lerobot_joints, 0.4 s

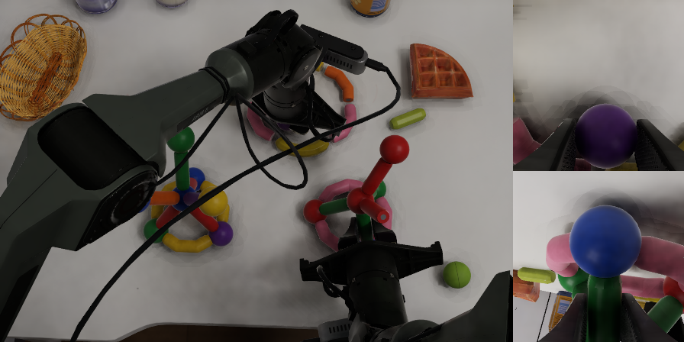R joints 78 112 -25 -90 52 -25, 209 -125 52, 77 -5 -63, -11 97 -20, 17. L joints -43 140 -109 3 56 -17, 376 -27 25, 11 -5 -99, -47 -88 -1, 33. Camera -2 4 805, 36 1 -93, 2 -100 -1
{"right_j1.pos": 77.9, "right_j2.pos": 111.6, "right_j3.pos": -25.0, "right_j4.pos": -90.3, "right_j5.pos": 51.8, "right_j6.pos": -25.1, "right_grip.pos": 17, "left_j1.pos": -43.3, "left_j2.pos": 139.9, "left_j3.pos": -109.2, "left_j4.pos": 3.1, "left_j5.pos": 56.1, "left_j6.pos": -17.1, "left_grip.pos": 33}

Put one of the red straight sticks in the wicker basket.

{"right_j1.pos": 77.9, "right_j2.pos": 111.6, "right_j3.pos": -25.0, "right_j4.pos": -90.3, "right_j5.pos": 51.8, "right_j6.pos": -25.1, "right_grip.pos": 5, "left_j1.pos": -43.3, "left_j2.pos": 139.9, "left_j3.pos": -109.2, "left_j4.pos": 3.1, "left_j5.pos": 56.1, "left_j6.pos": -17.1, "left_grip.pos": 48}
